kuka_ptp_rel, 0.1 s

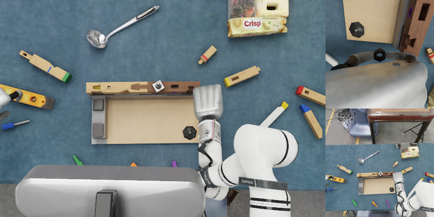R joints 85 -90 -5 -112 10 88 -43, 394 -162 102, -1 1 -100, 99 11 -1, 23, tips 4 98 117, -9 121 146, -17 78 93, -35 75 87, -51 83 81. L joints -33 -49 4 -70 119 68 -26, 373 368 213, -1 -28 -96, 75 -64 18, 37, tips -1 88 123, 19 121 151, 18 80 75, 34 84 73, 51 87 68. Camera 226 -42 1136, 15 0 -99, 0 -100 0

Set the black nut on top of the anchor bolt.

R: PTP_REL {A1 0.37, A2 2.22, A3 -1.35, A4 -0.35, A5 -3.66, A6 -3.32, A7 -0.31}
R: GRIP(0.0)
L: GRIP(42.5)
